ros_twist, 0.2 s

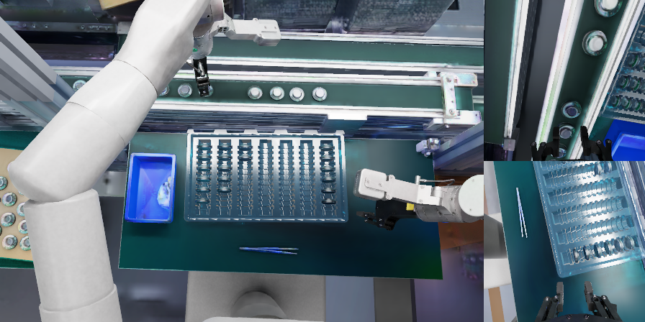R 292 -187 150, 8 46 -88, 98 -18 0, 28. L 548 151 150, -1 5 -100, -96 -27 0, 28. Camera 183 53 961, 23 1 -97, 3 -100 0

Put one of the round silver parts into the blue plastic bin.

right_twist: {linear: {x: 0.000, y: 0.000, z: 0.000}, angular: {x: 0.00, y: 0.00, z: 0.00}}
right_gripper: {position: 0.030}
left_twist: {linear: {x: -0.008, y: -0.016, z: -0.106}, angular: {x: 0.00, y: 0.00, z: 0.00}}
left_gripper: {position: 0.028}
